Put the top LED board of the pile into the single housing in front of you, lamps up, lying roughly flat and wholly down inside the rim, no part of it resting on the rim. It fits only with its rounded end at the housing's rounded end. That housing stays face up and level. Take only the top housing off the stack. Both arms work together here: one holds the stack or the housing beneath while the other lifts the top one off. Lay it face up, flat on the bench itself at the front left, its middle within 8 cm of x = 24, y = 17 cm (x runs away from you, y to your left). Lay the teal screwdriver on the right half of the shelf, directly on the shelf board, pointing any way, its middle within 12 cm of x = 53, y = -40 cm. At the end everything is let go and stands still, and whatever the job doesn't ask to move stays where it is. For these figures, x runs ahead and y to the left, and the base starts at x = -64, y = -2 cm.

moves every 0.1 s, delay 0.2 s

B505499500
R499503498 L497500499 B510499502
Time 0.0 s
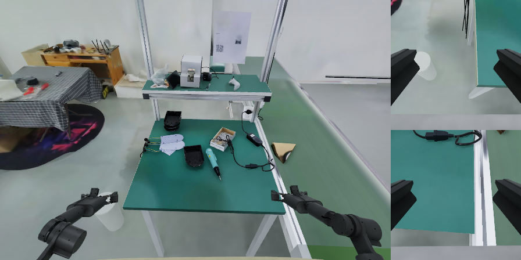C540 R601693373496568573600501504079e608636239 L397693370499567575600501500079e393636235 E500539

R499503498 L497500499 B514498502
L497500499 B518498503
L498500499 B519497503
L498500499 B519497503
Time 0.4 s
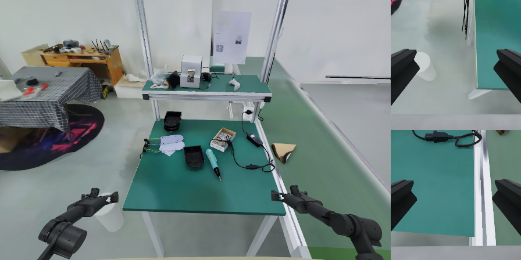C540 R601693374496568573600501505079e609636240 L397693371499567575600501500079e393636236 E500539

B519497504
B519497504
B519497504
B519497504
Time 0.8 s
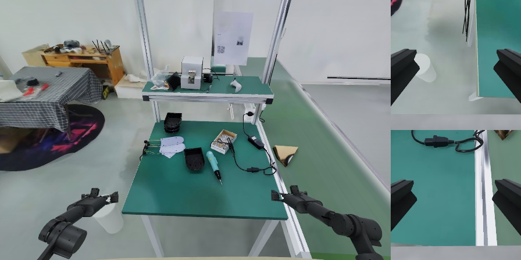C539 R601700379496568573600501505079e609644244 L397700376499567575600501500079e393644241 E500539

B519497503
B518497503
B518497503
B518497504
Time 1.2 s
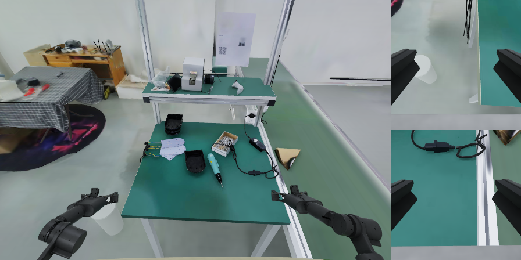C539 R597691380496568573600501505079e606635246 L394691377499567575600501500079e390635241 E500539

B519497504
B519497504
B519496504
B519496504
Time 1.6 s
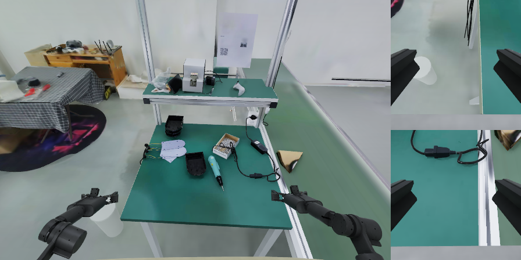C540 R597697373497568573600501504079e605640238 L394696370499567575600501500079e389640235 E500539

B519496503
B519497503
B519497504
B519497504
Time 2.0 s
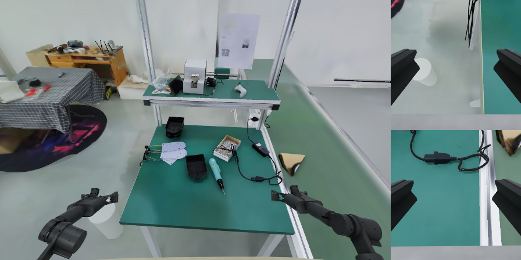C540 R606697372496568573600501504079e614641238 L402697369499567575600501500079e398641234 E500539

B519497504
B519497504
B519497504
B518497503
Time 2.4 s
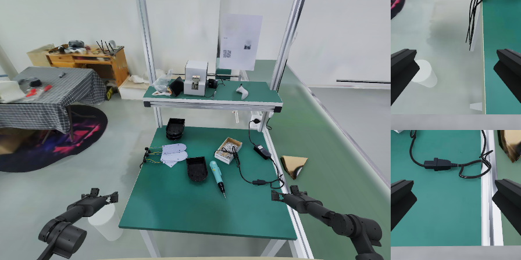C540 R601698374496568573600501505079e609641240 L397697371499567575600501500079e393641236 E500539

B518497503
B518497503
B519497504
B519497504
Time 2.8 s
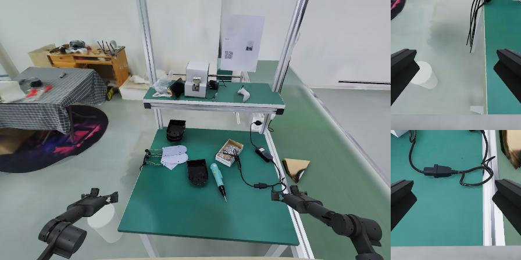C539 R600695376497568573600501504079e607638242 L396695374499567575600501500079e391638239 E500539

B519497504
B519497504
B519497504
B519497504
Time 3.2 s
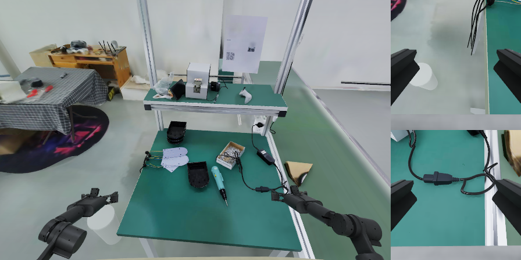C540 R598694372497568573600501504079e606637238 L395694370499567575600501500079e390638235 E500539

B519497504
B519497503
B518497503
B518497503
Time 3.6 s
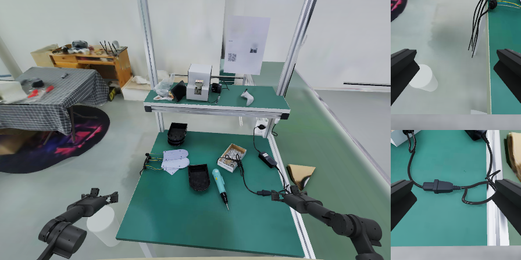C539 R595694375496568573600501504079e602637241 L391693373499567575600501500079e387637237 E500539

B518497504
B519497504
B519496504
B519496504
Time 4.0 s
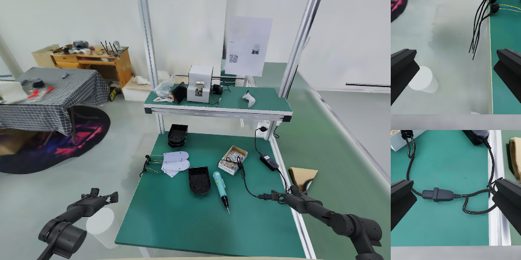C540 R602699375496568573600501505079e611642241 L399698371498567575600501501079e396642236 E500539

B519496503
B519497503
B519497504
B519497504
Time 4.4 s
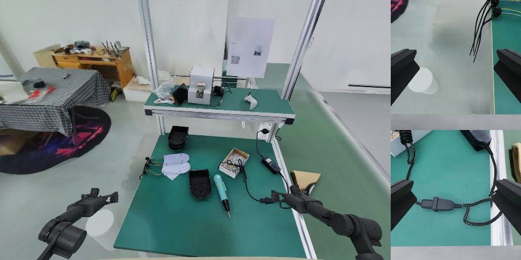C540 R599699373497568573600501504079e607643239 L396699371499567575600501500079e391643236 E500539

B519497504
B518497504
B518497504
B518497503
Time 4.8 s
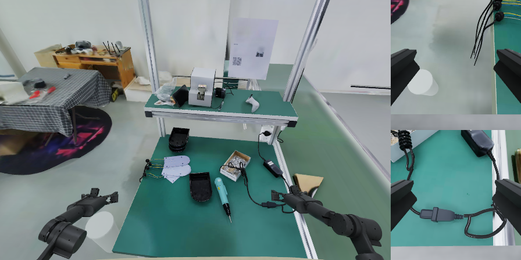C540 R599697375496568573600501505079e607640241 L395696373499567575600501500079e391640237 E500539

B519497503
B519497504
B519497504
B519497504
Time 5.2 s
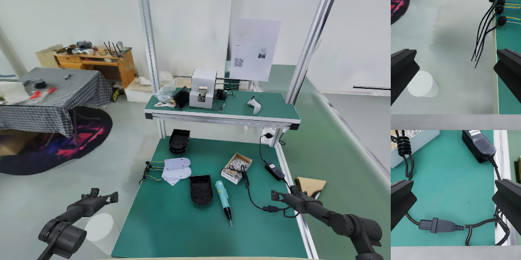C540 R597696373497568573600501503079e603639239 L394696373500567575600501499079e388640238 E500539

B519497504
B519497503
B519497503
B519497504
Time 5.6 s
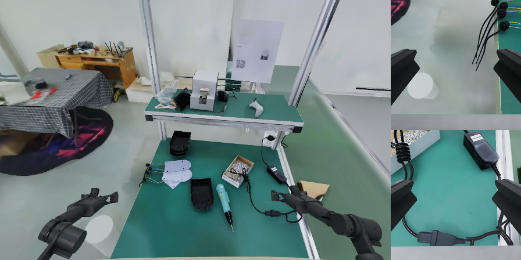C539 R596698373496568573600501505079e604642239 L392698370499567575600501500079e388642235 E500539

B518497504
B518497504
B518496504
B519496503
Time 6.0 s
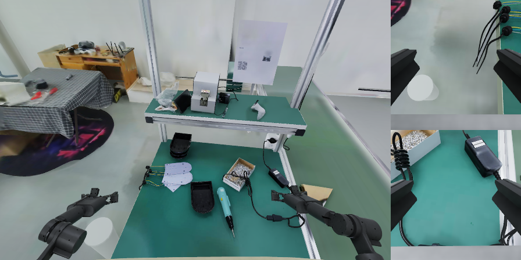C539 R599698380496568573600501504079e607641246 L396697378499567575600501500079e391641242 E500539

B519496503
B519497503
B519497504
B519497504
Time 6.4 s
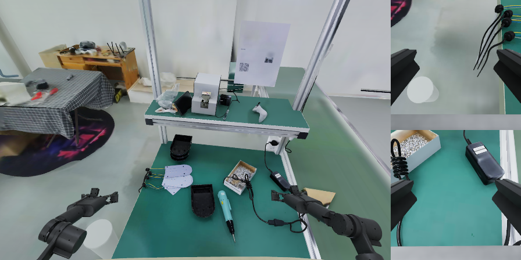C539 R600696371497568573600501503079e607640237 L397696371500567575600501499079e391640235 E500539

B519497504
B519497504
B518497503
B518497503
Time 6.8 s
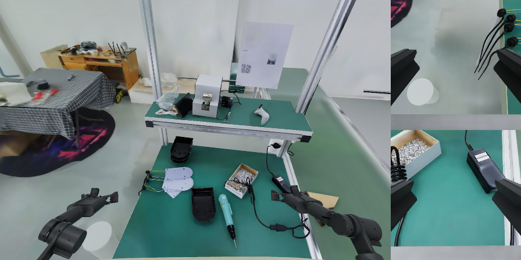C539 R602695375497568573600501504079e610639241 L399695373499567575600501500079e394639237 E500539

B518497504
B519497504
B519497504
B519497504
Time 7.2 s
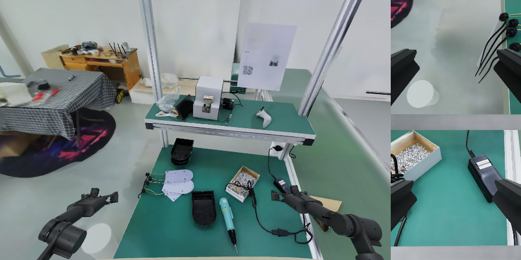C540 R602699374496568573600501504079e610642239 L399698371499567575600501500079e394642236 E500539

B519497503
B519497503
B519497504
B519497504
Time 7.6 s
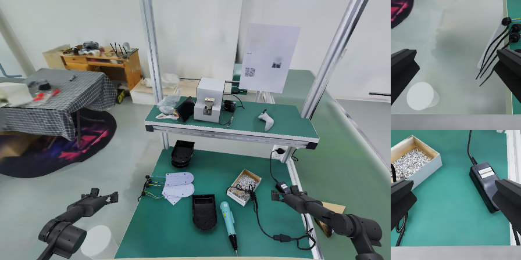C539 R602694377496568573600501505079e610638243 L398694374499567575600501500079e394638239 E500539

B518497504
B518497504
B518497504
B519498503
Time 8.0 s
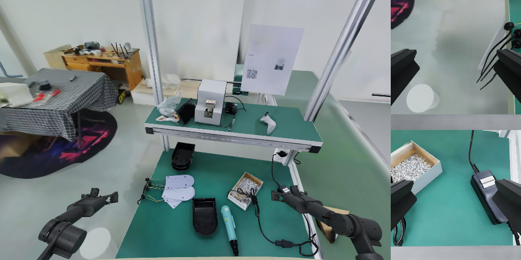C539 R600695377496568573600501504079e608639243 L396695374499567575600501500079e392639239 E500539

B519498503
B519498503
B519498504
B519498504
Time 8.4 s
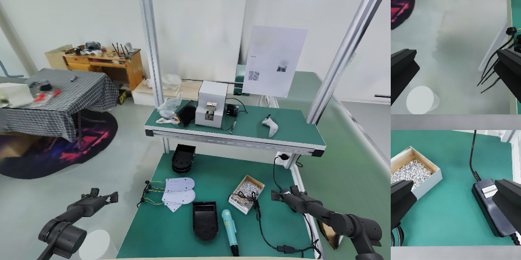C539 R599697380496568573600501505079e608641246 L395697376498567575600501501079e392641241 E500539

B514499503
B509499502
hold
hold
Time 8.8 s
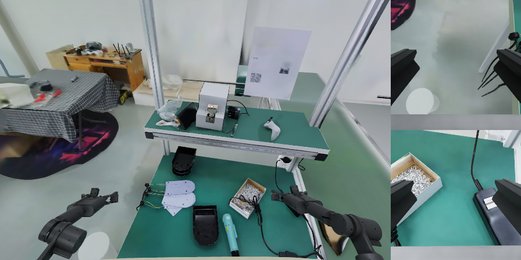C540 R600697374497568573600501504079e607641239 L397697373499567575600501499079e392641237 E500539

hold
E460559
E460559
E483524
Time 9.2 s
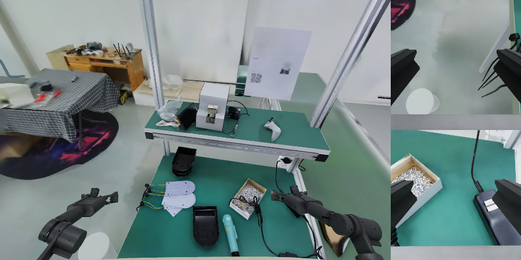C540 R600697373497568573600501504079e607641239 L397697372500567575600501499079e392641237 E498542

hold
hold
R495500497e501500499
R484501489498498500500e502499497
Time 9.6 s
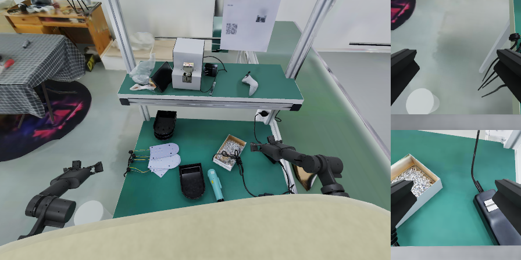C552 R578693384486568572598501519079e605637252 L377693353488567574599501514079e392637218 E492551

R470501478496496499500e504499495
R462500469496497498500e506498493
R461499463496497497500e508498492
R463496460497497498500e509497491
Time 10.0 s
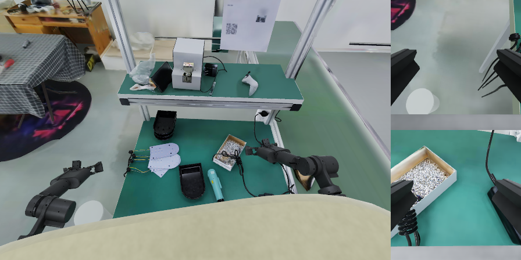C552 R567694376484571568598501521079e607636251 L377693353488567574599501514079e392637218 E492551

R468492461498499499500e509497491
R475491465e508497493
R483491474500501499500e507498495
R491494484e504498497
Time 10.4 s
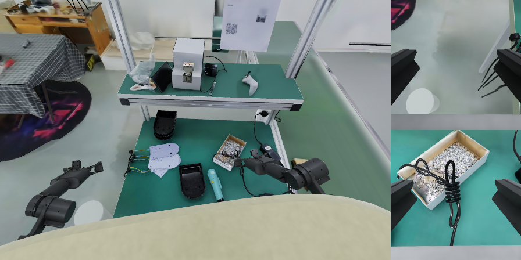C552 R553691359484574565597501523079e610635248 L377693353488567574599501514079e392637218 E492551

R497497494e502499498
hold
hold
hold
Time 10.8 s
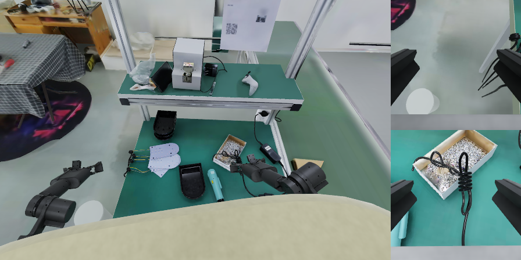C552 R551690355485574565597500522079e611635246 L377693353488567574599501514079e392637218 E492551

hold
R493504493e498500498
R476513475496499500500e491501496
R458519456494498499500e482501494
R448516445494498498500e477501492
R447507447497497498500e476501493
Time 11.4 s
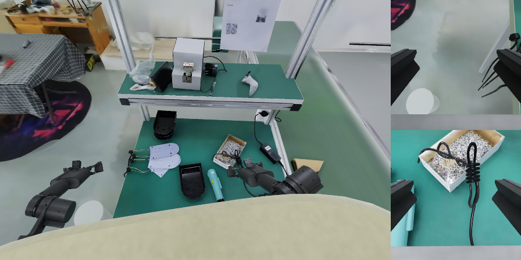C552 R542695345485577562597501523079e608635245 L377693353488567574599501514079e392637218 E492551

R455499457e481500494
R472496474e488500497
R489497491e495500499
R498499499
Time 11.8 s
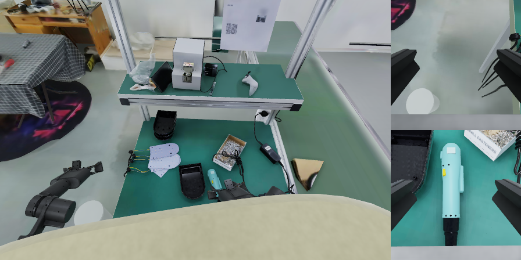C552 R524696326484579559597500525079e601636243 L377693353488567574599501514079e392637218 E492551

hold
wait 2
R500505501501499500479
R501511502501499500479
R502514502500500500484
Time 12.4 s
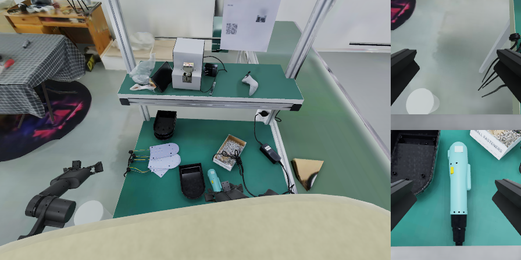C552 R523696327484578560597500526075e600636243 L377693353488567574599501514079e392637218 E492551

R501514503
R501514503500500500506
R501513503e505500508
R501512502e505500509
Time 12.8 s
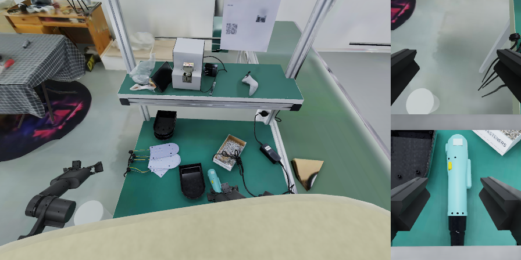C552 R524702327484579560597500526057e601636243 L377693353488567574599501514079e392637218 E492551

R501510503
R500510501
R500509501
R500508500
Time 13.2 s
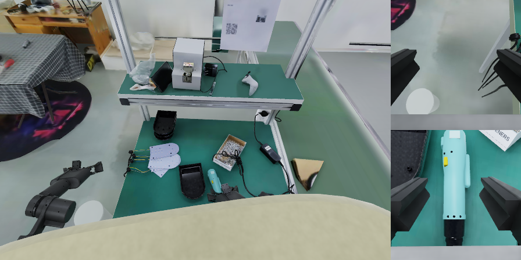C552 R525707329484579560597500526057e601636245 L377693353488567574599501514079e392637218 E492551

R500508500
R500507500
R500506500
R500506500
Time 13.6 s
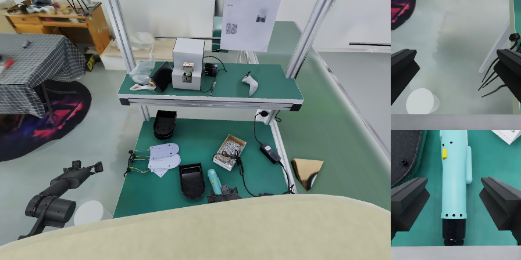C552 R525711328484579560597500526057e601636245 L377693353488567574599501514079e392637218 E492551

R499505500
R499504500
R500504500
R500504500
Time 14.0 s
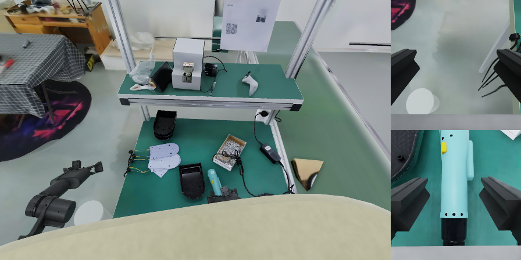C552 R525713328484579560597500526057e601636245 L377693353488567574599501514079e392637218 E492551

R500503500
R500503500
R500503500
R500503500
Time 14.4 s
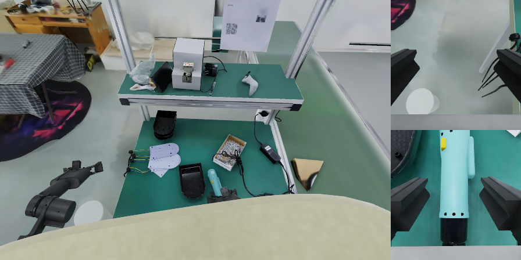C552 R525715328484579560597500526057e601636245 L377693353488567574599501514079e392637218 E492551

R500503500
R499503500
R499503501
R500503501
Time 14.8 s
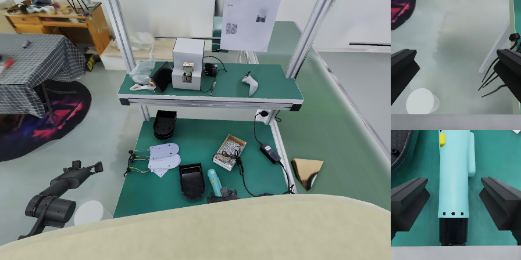C552 R525716328484579560597500526057e601636245 L377693353488567574599501514079e392637218 E492551

R500503500500499500460
R500502500500499500460
R500501500500500500460
R500499499500500500466
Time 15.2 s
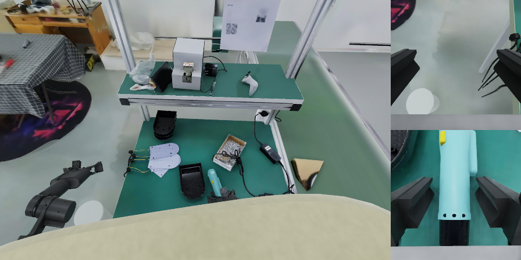C552 R524717329484578560596500527035e600636246 L377693353488567574599501514079e392637218 E492551

R500498499500500500466
R500500500500500500466
hold
hold
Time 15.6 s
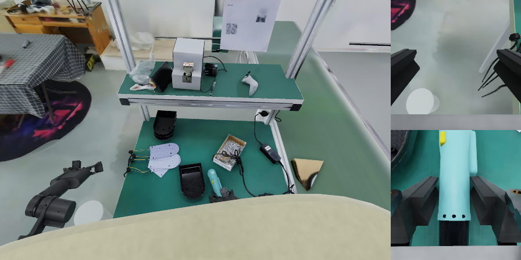C552 R525717329484578560596500526035e601636246 L377693353488567574599501514079e392637218 E492551

R500478500
R501457500
R503450504501503500490
R505451506500505500490
R509452511500507501490
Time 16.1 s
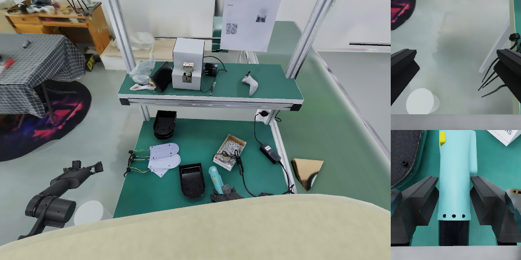C552 R526706328485579560597499525035e602636246 L377693353488567574599501514079e392637218 E492551

R511452516500509501490
R513453518500511500490e483500520
R513452519501512501490e504491574
R514452520501512500490
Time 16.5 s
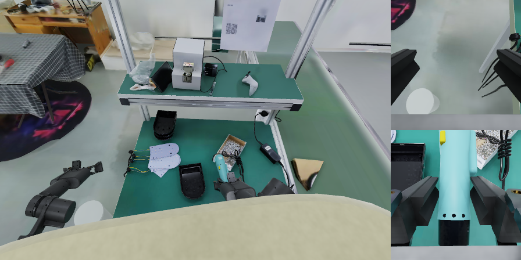C552 R531684334493579561599499512035e598634256 L377693353488567574599501514079e392637218 E492551

R518451524501510498490
R515451523501510500490e500456591
R517451523501509499490
R516451523501508499490
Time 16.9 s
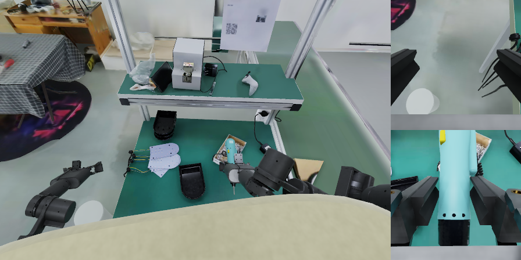C552 R537665341503579561600500494035e597624288 L377693353488567574599501514079e392637218 E492551

R515451521501507499490
R515452520501504500490
R515452521501503500490e510444542
R516451522
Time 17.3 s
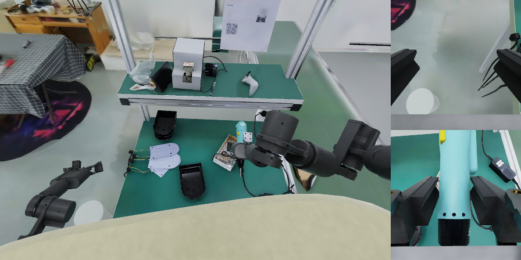C552 R543645350510579561599500484035e597605311 L377693353488567574599501514079e392637218 E492551

R515452521501502500490
R516453520500503500490
R516452519
R515452519500502501490e511458515
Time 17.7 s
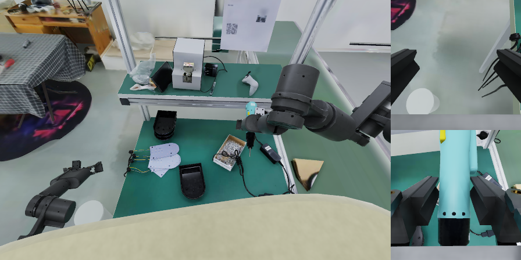C552 R549628357512579561598499482035e600588322 L377693353488567574599501514079e392637218 E492551

R515453520501503501490e513455513
R509471513
R502491504
hold
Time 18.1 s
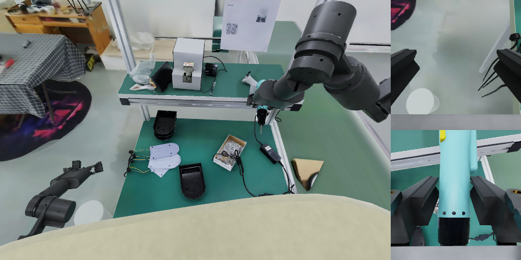C552 R555608366514578561597501477035e603574327 L377693353488567574599501514079e392637218 E492551

hold
hold
R500501503499499500490e502500500
R499505511498498501490e506503499
R498509523497497502490e511506497
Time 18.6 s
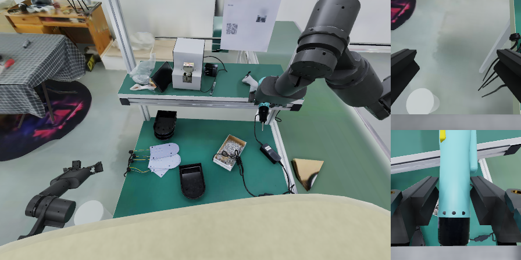C552 R555609365513579560598500479035e605573327 L377693353488567574599501514079e392637218 E492551

R501513536496495502490e516508496
R506515546496495503490e520510494
R515517554498495503490e523510493
R525518560500495502490e524510491
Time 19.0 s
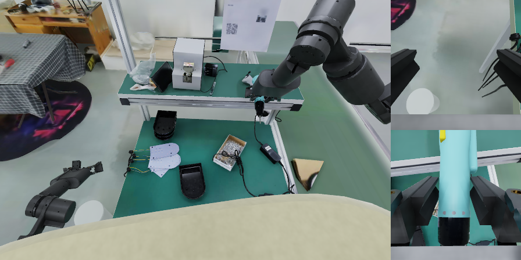C552 R555614380507582556599501486035e610576325 L377693353488567574599501514079e392637218 E492551

R535518561501496501490e524510491
R543516559502497500490e522508490
R547514553503498499490e520507491
R546512543504499498490e518506491
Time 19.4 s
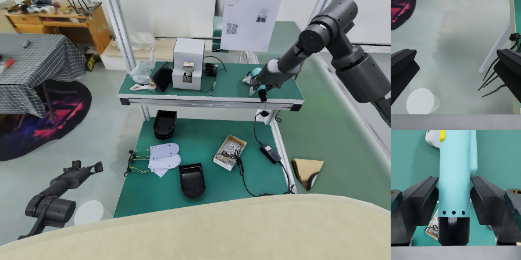C552 R568621405502582558600502494035e620580322 L377693353488567574599501514079e392637218 E492551

R538509532504500498490e514504493
R525505519e508502496
R510501507e503501498
hold
